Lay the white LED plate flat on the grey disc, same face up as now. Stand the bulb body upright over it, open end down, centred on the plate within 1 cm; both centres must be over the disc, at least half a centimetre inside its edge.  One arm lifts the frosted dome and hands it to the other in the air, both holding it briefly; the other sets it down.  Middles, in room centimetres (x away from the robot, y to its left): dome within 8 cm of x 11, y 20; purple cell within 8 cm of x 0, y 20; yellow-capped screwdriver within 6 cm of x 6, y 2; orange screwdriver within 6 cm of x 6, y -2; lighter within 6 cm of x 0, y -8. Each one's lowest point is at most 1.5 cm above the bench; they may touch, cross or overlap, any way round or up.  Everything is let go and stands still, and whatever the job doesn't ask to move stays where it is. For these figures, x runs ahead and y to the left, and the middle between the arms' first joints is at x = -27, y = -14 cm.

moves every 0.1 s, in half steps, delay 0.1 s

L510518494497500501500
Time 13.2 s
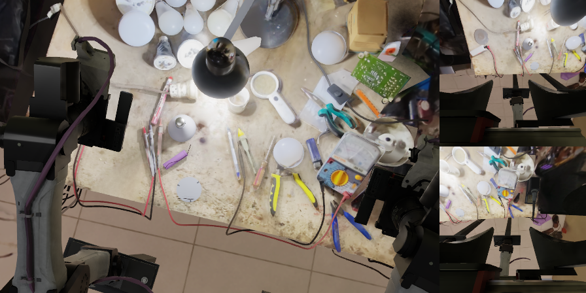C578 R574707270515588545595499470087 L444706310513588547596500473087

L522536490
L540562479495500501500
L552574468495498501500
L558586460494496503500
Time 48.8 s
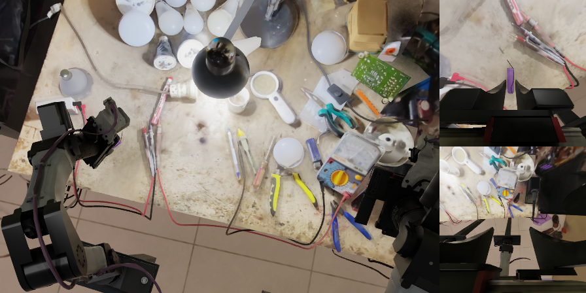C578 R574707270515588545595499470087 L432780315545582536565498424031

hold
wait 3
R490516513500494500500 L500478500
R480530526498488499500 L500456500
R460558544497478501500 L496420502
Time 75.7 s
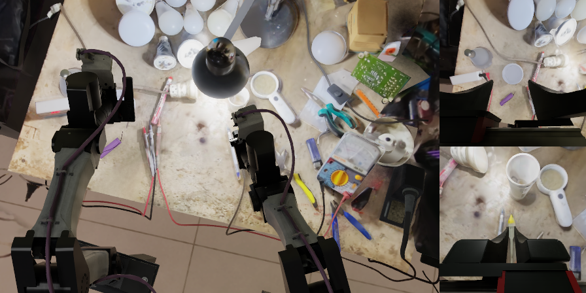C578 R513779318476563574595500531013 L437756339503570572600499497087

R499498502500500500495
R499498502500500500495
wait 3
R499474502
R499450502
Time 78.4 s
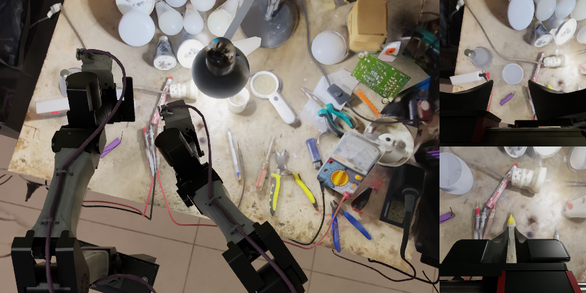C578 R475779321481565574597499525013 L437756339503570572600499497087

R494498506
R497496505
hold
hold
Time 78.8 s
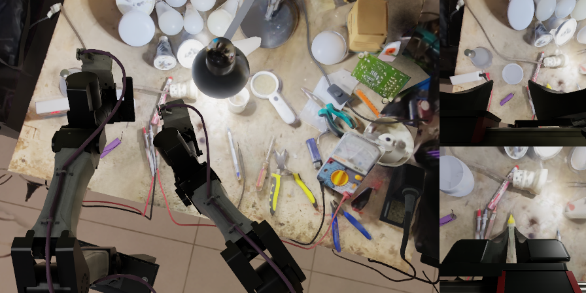C578 R474779322481564574597500524013 L437756339503570572600499497087

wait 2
R500500500501500498526
R500500500501500498526
R500500500500500500520
hold
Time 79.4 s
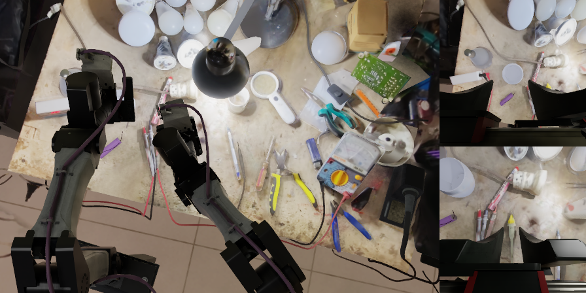C578 R474778322482564575597500524037 L437756339503570572600499497087

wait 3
R501480498
R501460498
R524444486500504500500
R545428478502510504500
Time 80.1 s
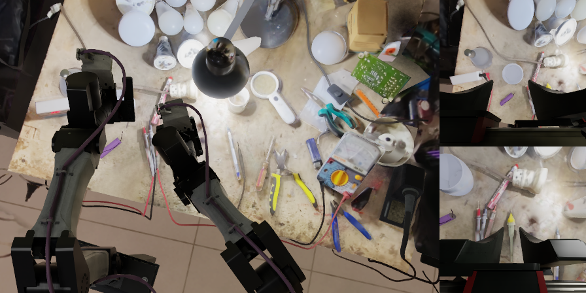C578 R474778321483566573597498524038 L437756339503570572600499497087

R583424461500524504500
R612436443495538504500
R638462440491546504500
R647482440491548504500
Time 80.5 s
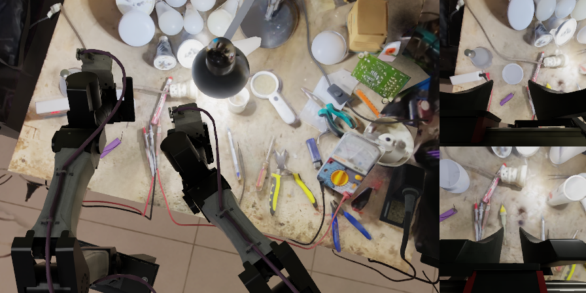C578 R484770315489568573599499515038 L437756339503570572600499497087

R646492442489550503492
R643496443489552503492
R636500446488556505495
R634504449488558505500
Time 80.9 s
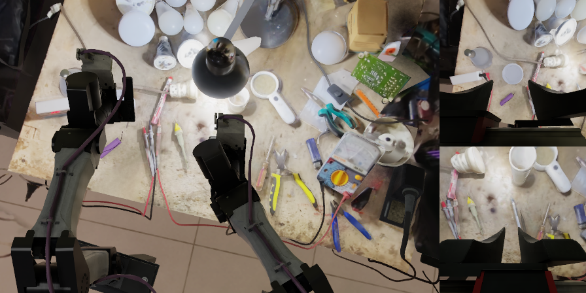C578 R506769307507573567600499490031 L437756339503570572600499497087

R610504458491550504500
R589504464494542503500
R554500471497526501500
R534498478500516500500
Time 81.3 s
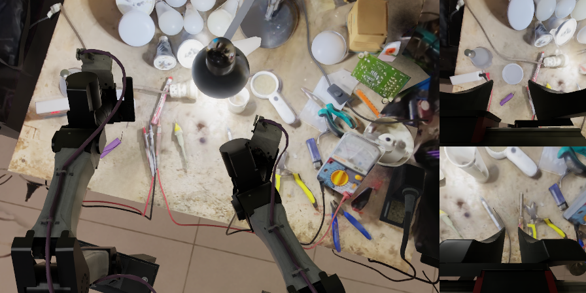C578 R521771303521578559595499467030 L437756339503570572600499497087

R523496481500508500500
R521496480500506500500
R521496480
R521496480
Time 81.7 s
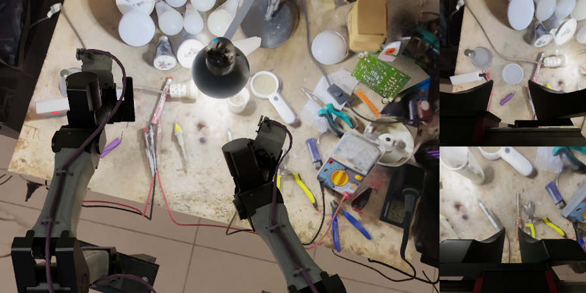C578 R522771302523578559593500464030 L437756339503570572600499497087

R517496487
R510498492
R506502494
R502502497
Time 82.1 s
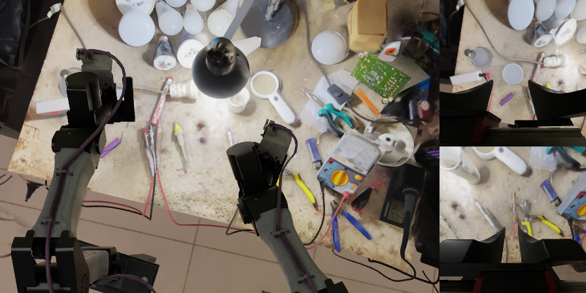C578 R524770300524578559593500463030 L437756339503570572600499497087

hold
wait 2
R502514489500494500500
R503526479500488500500
R503540479498486499500
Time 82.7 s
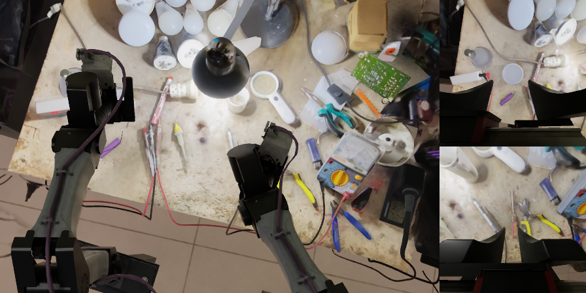C578 R525771299524577559593500463030 L437756339503570572600499497087

R497546485498486499500
R492544493497488501500
R493546496496490500500
R492536498494492499500
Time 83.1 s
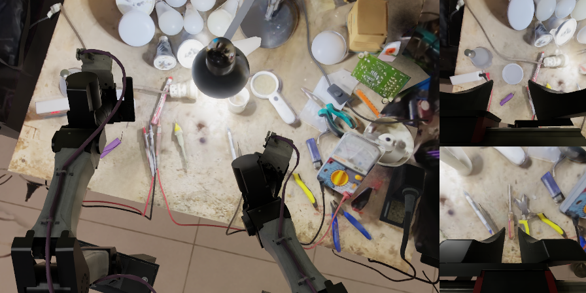C578 R526776297522576562594501465030 L437756339503570572600499497087

R494534494491492499500
R494526494491494499500
R493524496493494500500
R492522498494494499500
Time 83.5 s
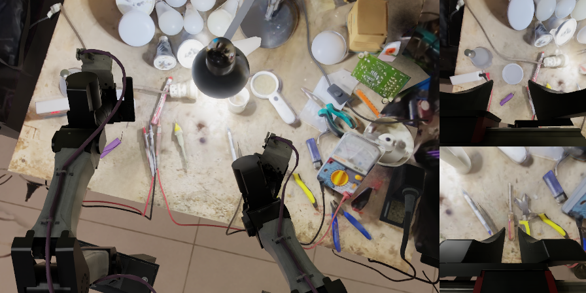C578 R526778297522576561594501466030 L437756339503570572600499497087

R492522498493494500500
R495518497494494499500
R494510499
R496502502
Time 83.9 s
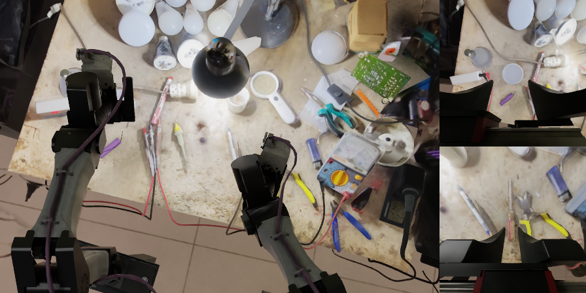C578 R525780296521578560595499468030 L437756339503570572600499497087

hold
hold
hold
hold
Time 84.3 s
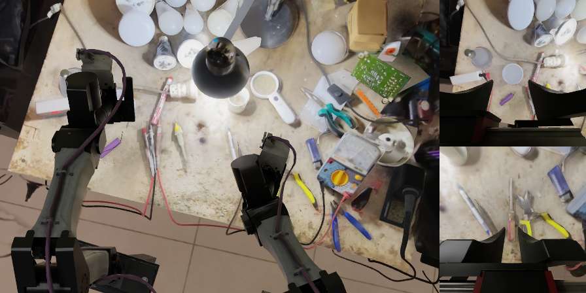C578 R525781296520578559595499469030 L437756339503570572600499497087

R499498502502500501492
R499498502502500501492
R499498502502500501484
R500500500500500500485
R500500500500500500488
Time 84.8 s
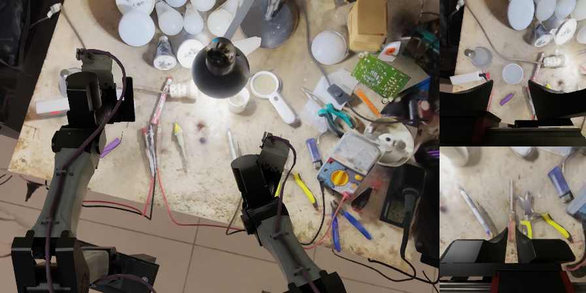C578 R525780297520578560595499469014 L437756339503570572600499497087

R500500500500500500492
R500500500500500500495
R500500500500500500495
hold
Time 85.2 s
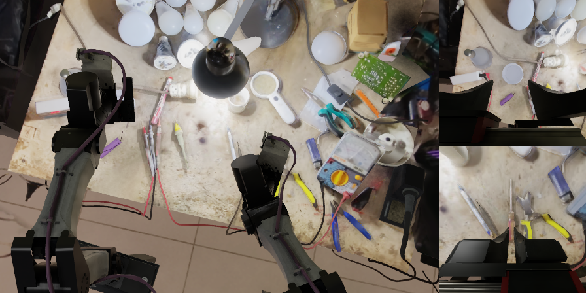C578 R525780297520578560595499469010 L437756339503570572600499497087

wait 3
R500478500
R501458498
R485434505502496501491
R466414522507492504491
R424422546513472505491
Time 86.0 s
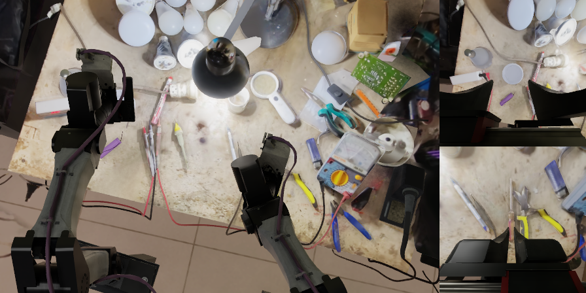C578 R526779294522581555595495469010 L437756339503570572600499497087

R387440554515454506491
R364466550509440505491
R359490547503434502491
R369502541502436501491
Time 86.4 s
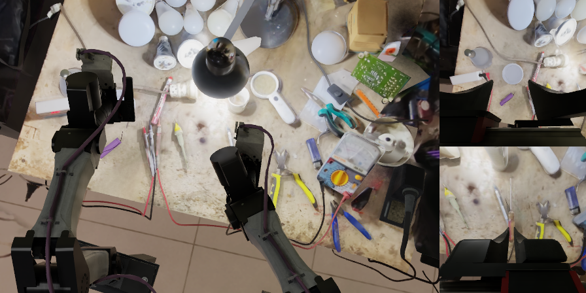C578 R510772301507578562600499490010 L437756339503570572600499497087

R379502536502438501491
R406506530503454502491
R426514524503468502491
R454524515503482502491
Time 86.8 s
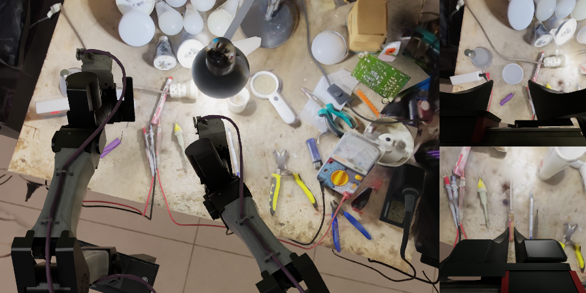C578 R494776305490579561598499518010 L437756339503570572600499497087

R470530512503488502491
R481516509503494502491
R488510500
R490504497
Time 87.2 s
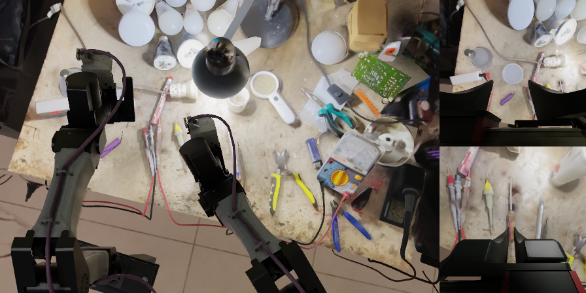C578 R490780307486577562597499523010 L437756339503570572600499497087

R490502497
R490502497
R492502498
R495502497
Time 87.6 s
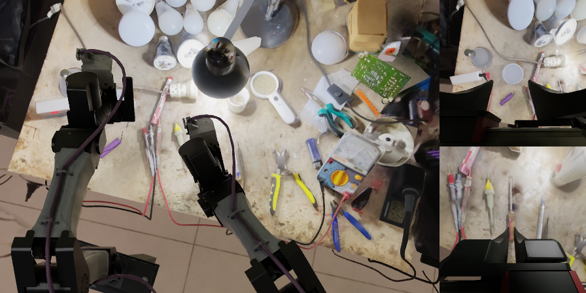C578 R490780307486577562597499523010 L437756339503570572600499497087

hold
hold
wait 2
R500500500500500500526
R500500500500500500526
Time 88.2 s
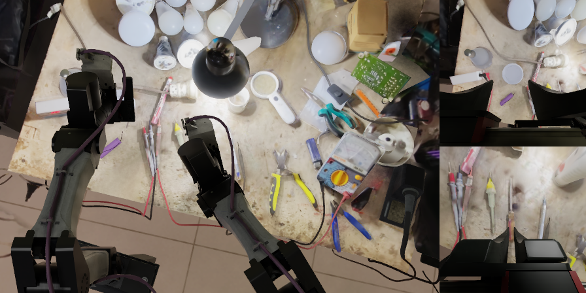C578 R489780307485577561597499524012 L437756339503570572600499497087

R500500500500500500520
hold
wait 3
R500478500
R500456500
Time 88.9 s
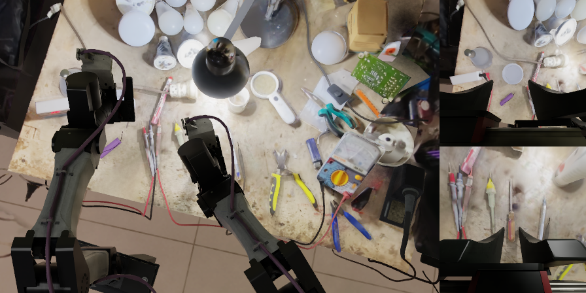C578 R489780307485578561597499524034 L437756339503570572600499497087

R511426497
R515388506508500507500
R545380499501500505500
R572388492491498504500
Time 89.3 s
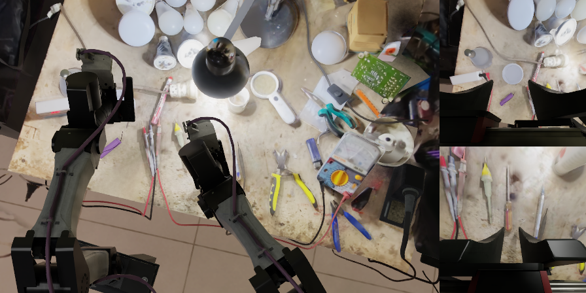C578 R493777301488583555597497525034 L437756339503570572600499497087

R605412483483500501500
R614430479479498499500
R619446491481496500500
R619456510484494500500
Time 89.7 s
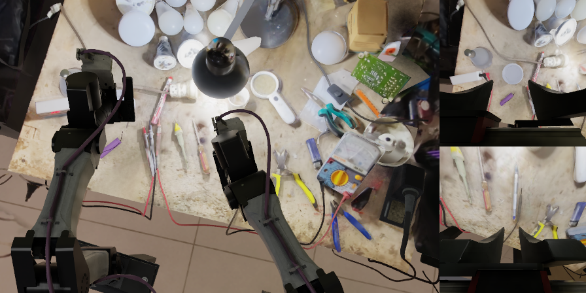C578 R511769295493592539597497523034 L437756339503570572600499497087

R624470534482492499500
R623484547479490497500
R619508561471488494500
R620524564465488493500
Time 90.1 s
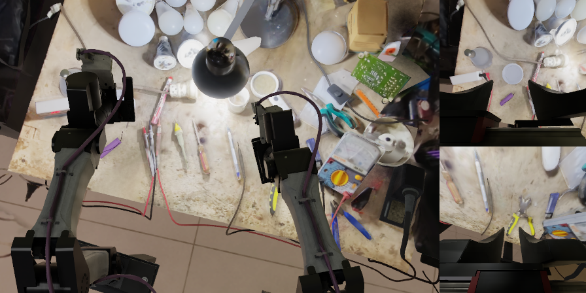C578 R532766298496597524597499522034 L437756339503570572600499497087

R612526573470488492500
R609524576476490493500
R587514565485492494500
R575510554490494494500
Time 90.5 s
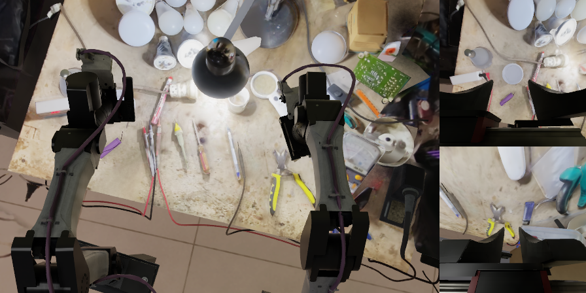C578 R549772308498600502597501526034 L437756339503570572600499497087

R548500533496494495500
R530494520500496496500
R519490507
R518488506
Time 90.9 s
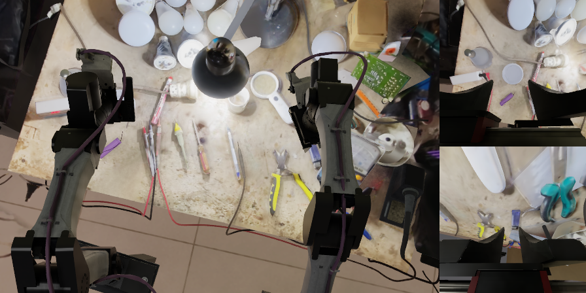C578 R555774313499600498596502529034 L437756339503570572600499497087

R517492503
R517492503
R515494502
R512498500
